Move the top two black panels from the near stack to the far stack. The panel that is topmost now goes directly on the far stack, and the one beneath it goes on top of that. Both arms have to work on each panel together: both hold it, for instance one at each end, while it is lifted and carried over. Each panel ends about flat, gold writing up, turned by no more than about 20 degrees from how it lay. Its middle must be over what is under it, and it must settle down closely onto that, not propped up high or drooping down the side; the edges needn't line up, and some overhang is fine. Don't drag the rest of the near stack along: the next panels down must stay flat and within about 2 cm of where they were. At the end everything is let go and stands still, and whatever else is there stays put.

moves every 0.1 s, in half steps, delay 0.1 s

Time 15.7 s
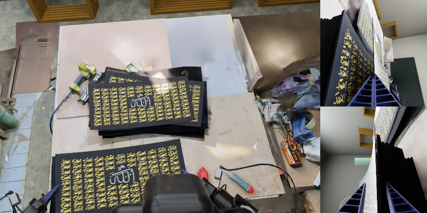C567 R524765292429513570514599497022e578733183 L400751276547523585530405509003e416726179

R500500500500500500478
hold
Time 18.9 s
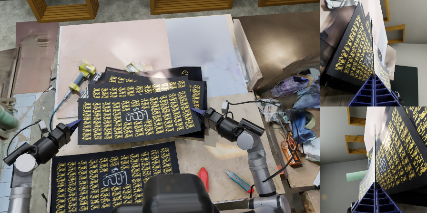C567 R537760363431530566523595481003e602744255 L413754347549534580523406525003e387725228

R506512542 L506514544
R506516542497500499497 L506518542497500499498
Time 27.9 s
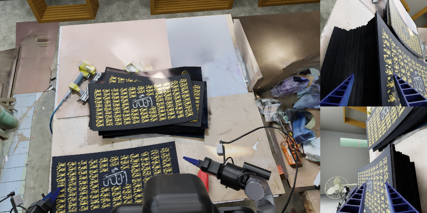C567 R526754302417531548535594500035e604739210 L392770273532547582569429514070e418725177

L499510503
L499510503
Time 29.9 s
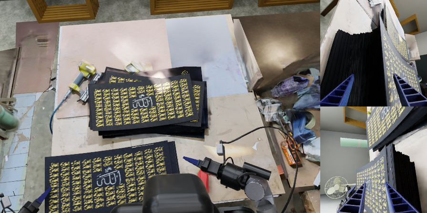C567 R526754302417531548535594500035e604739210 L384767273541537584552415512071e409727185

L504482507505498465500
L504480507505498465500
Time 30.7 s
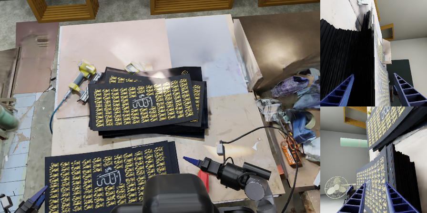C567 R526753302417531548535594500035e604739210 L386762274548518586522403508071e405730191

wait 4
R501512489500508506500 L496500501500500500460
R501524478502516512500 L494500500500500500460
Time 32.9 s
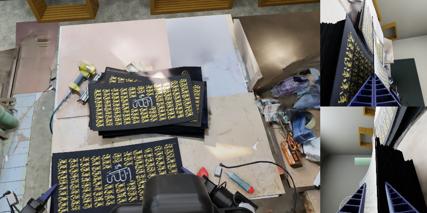C567 R524766294429512569514599497035e580735185 L398752276546523586530405509002e414724179

L513500500
L513500500
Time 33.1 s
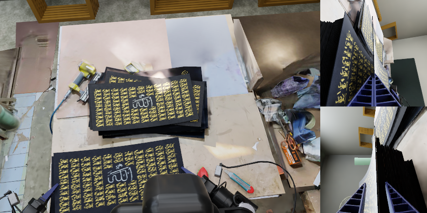C567 R524766294429512569514599497035e581735185 L399752276546523586530405509002e414724179

L509502501
L504502501
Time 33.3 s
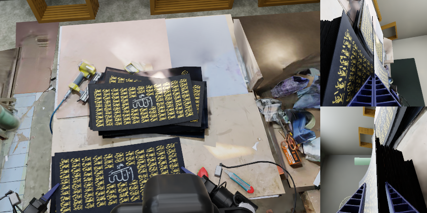C567 R524766294429512569514599497035e581735185 L400752277546523586530405509002e415724178

Re511496501
Re511496501
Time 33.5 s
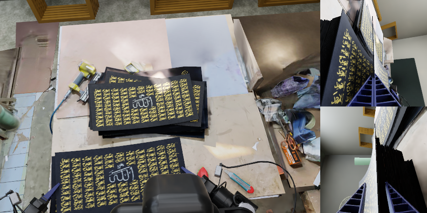C567 R524766294429512569514599497035e581735185 L400752277546523586530405509002e415724178

hold
hold
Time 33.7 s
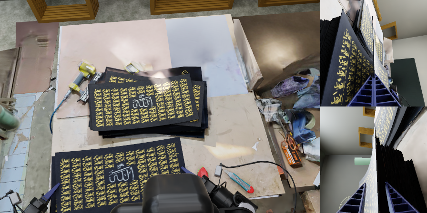C567 R524766294429512569514599497035e582735185 L400752277546523586530405509002e415724178

hold
R500500500500500500464
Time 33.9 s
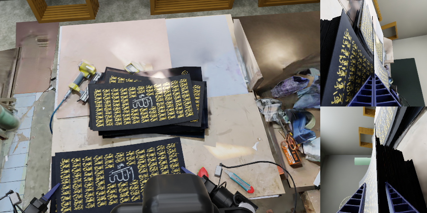C567 R524766294429512569514599497035e582735185 L400752277546523586530405509002e415724178

R500500500500500500464
R500500500500500500479
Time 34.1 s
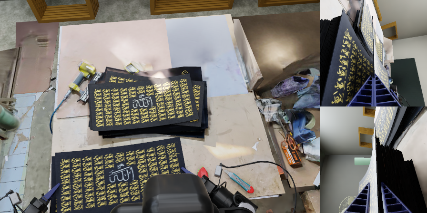C567 R524766294429512569514599497012e582735185 L400752277546523586531405509002e415724178

hold
hold
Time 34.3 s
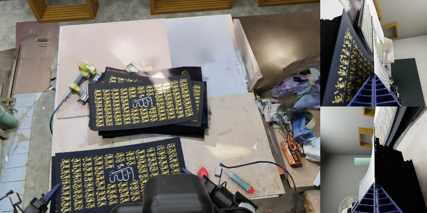C567 R524766294429512569514599497003e582735186 L400752276546523586531405509003e415724178

hold
R500486513497500499497 L502488512
R502472525 L502476525498500501498
R505466545499500498497 L506472549498500501498
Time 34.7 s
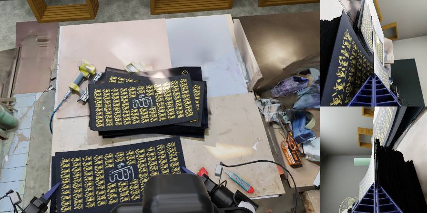C567 R525764296429514569514599495003e585735187 L400751278546524586530405510003e415723178

R507470559497500497497 L508476563496502499498
R508476550 L510482554
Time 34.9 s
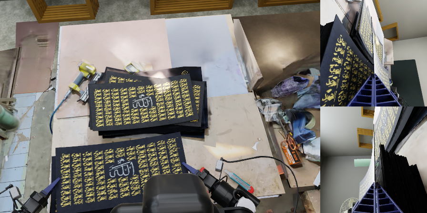C567 R525761301429515569515599494003e589736191 L401748283546525585530405512003e412722179

R509482552499498498497 L510488554497502499498
R512488561497498497497 L511494564
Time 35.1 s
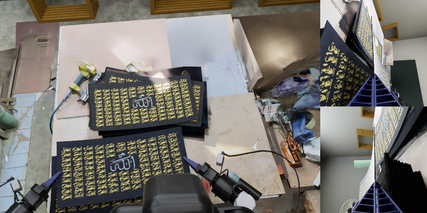C567 R526759307429516569515599492003e596738198 L402747290546526585529405514003e408722183

R513486570499500496497 L514490573497500499498
R508492544 L511494545
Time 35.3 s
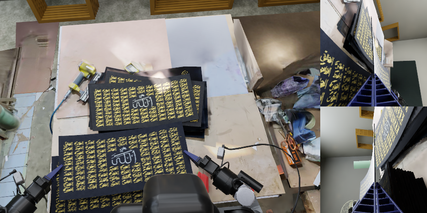C567 R527757313429518568516598491003e599739204 L403746296546527584529405514003e405722185

R508496544499500496497 L510496543499502498498
R513498559 L513502559497502497498
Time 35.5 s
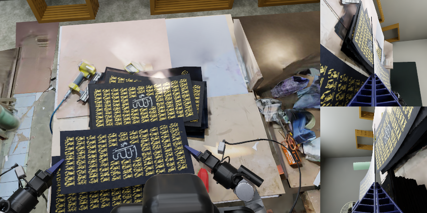C567 R528757317429518568517598491003e602740209 L403746300546527584528405515003e403722188

R515494571497500497497 L516498573497502499498
R510498543 L511500545
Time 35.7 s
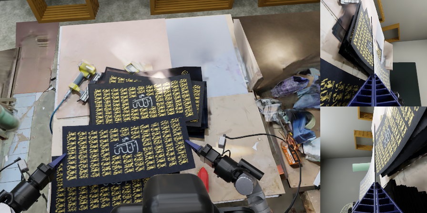C567 R530756325430520568518598489003e605741217 L405746309547528584527405517003e399722192

R508500544497500497497e504510543 L510500543497502499498
R511504558 L511506559
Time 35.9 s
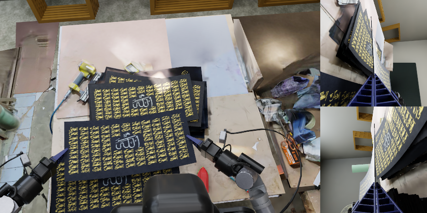C567 R530756328430521568518598488003e606742221 L405747312547529583527405517003e397722195

R515500569497500497497 L516502573497500499498
R510502541 L511504545
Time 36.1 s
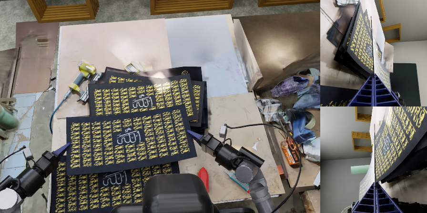C567 R532756336430523567519597487003e607743229 L407748320547530583526405519003e393721200

R508504544 L508504544497502499498
R511510558496500499497 L511510559495502497498
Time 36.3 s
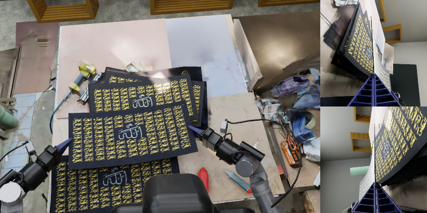C567 R532756340430524567520597486003e607743234 L408748324547531583526406520003e391721205

R513506570495500497497 L513508571
R508504544 L508506544
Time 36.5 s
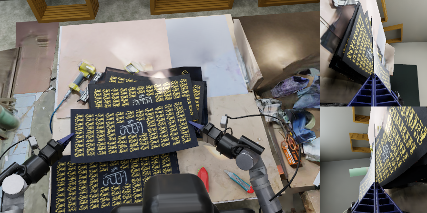C567 R534757347430526567521597485003e607743239 L409749331548531582525406521003e389721210

R508508542496500499497 L508508544497500499498
R510514556 L511516559495500497498
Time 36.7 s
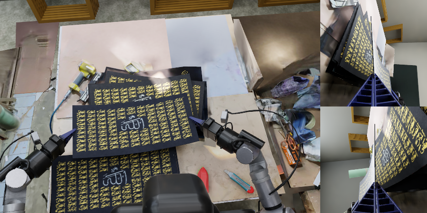C567 R535758351430527566521596483003e606743245 L410751335548532582525406522003e387721216

R512512568495500497497 L513514571
R508508542 L507508546497500499498
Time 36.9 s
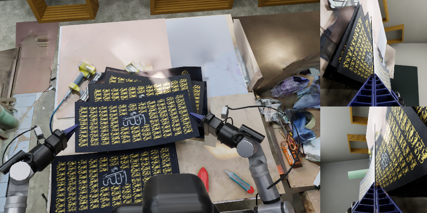C567 R536759356430528566522596483003e606743249 L411752340548533581524406523003e386722220

R507510540 L506510544
R510520554496500499497 L509520558497500497498
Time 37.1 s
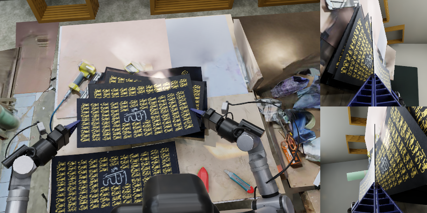C567 R537760362431529566523596482003e604742255 L412754346548533581524406524003e386723227

R511520566493500498497 L511522570495500497498
R506512542 L506510544
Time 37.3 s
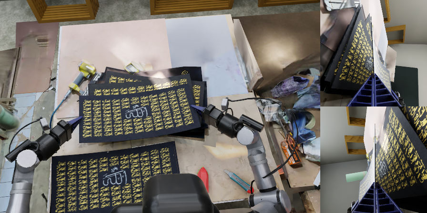C567 R538761367431530565523595480003e603742259 L413756351549534580523406526003e386724231

R505516540 L506514542
R506526551496500499497 L508528554497500499498
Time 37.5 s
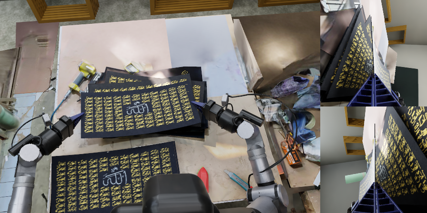C567 R538762371431531565524595480003e601741264 L414757356549535580523406527003e387725237

R508528556493502498497 L508530561497500497498
R505518540 L506518542
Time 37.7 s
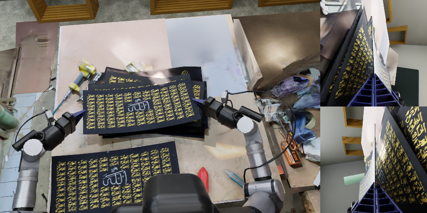C567 R540765378431533565524594478003e597740270 L415762363549535580522407528003e389727243

R504520530 L504518532497500499498
R503524527496500499497 L504520530
